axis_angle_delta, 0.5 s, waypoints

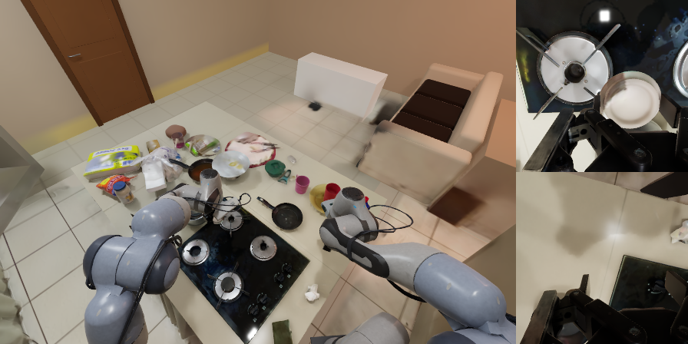R 392 -344 206, 0 0 -100, -87 50 0, 88. L 590 164 121, 1 3 -100, -70 72 2, 70. Camera -42 -4 1139, 68 -4 -73, -6 -100 0

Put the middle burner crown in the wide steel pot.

right position: 0.0 0.0 0.0; gripper: 8.8
left position: 8.5 10.8 0.0; rotation: -0.15 0.01 0.99 13.2; gripper: 5.5
